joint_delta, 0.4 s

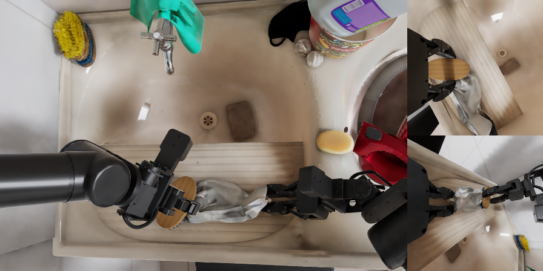R joints 4 -38 31 -122 -13 38 54, 234 8 -16, -10 84 -53, 94 -9 -32, 13. L joints -124 37 -159 -129 144 23 28, 234 197 8, -13 -6 -99, -41 -90 11, 67. Camera 299 -1 850, 10 17 -98, 2 -99 -16

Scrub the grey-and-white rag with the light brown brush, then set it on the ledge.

R500500500500500500500491 L508501499504494498499459
